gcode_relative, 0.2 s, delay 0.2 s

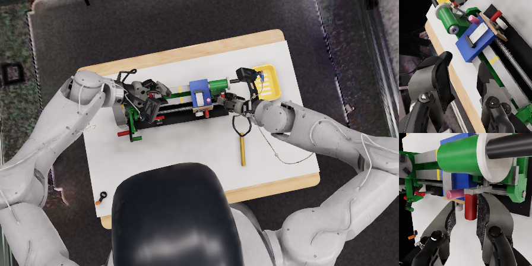R 428 -184 124, 52 57 -64, -2 -73 -68, 23. L 453 -7 213, -9 -84 -53, -63 46 -62, 24. Camera 155 -49 1361, 14 -3 -99, -20 -98 0

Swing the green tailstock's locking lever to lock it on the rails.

T1 G91 G1 X0.0 Y0.7 Z-0.2 A0.0 B0.0 C0.0 S22.1
T2 G91 G1 X0.0 Y0.0 Z0.0 A0.0 B0.0 C0.0 S24.5
